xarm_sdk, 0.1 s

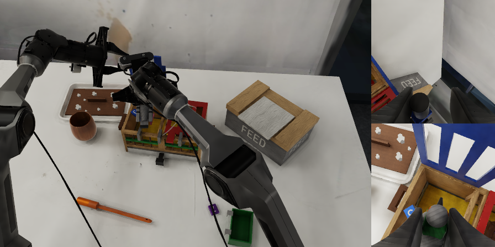R 453 93 192, 56 20 -81, 33 -94 0, 25. L 557 173 221, 48 -67 -58, 73 -7 68, 36. Camera -152 -69 821, 63 5 -77, 8 -100 0
right.set_servo_cartesian([452.8, 92.9, 192.3, -179.8, -36.4, 19.2])
right.set_gripper_position(214)
left.set_servo_cartesian([557.2, 172.7, 220.6, 130.2, 27.0, 56.5])
left.set_gripper_position(309)

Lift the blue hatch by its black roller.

right.set_servo_cartesian([455.8, 93.6, 197.2, -179.9, -37.6, 19.3])
right.set_gripper_position(0)
left.set_servo_cartesian([559.3, 169.5, 222.4, 130.1, 26.9, 56.2])
left.set_gripper_position(302)
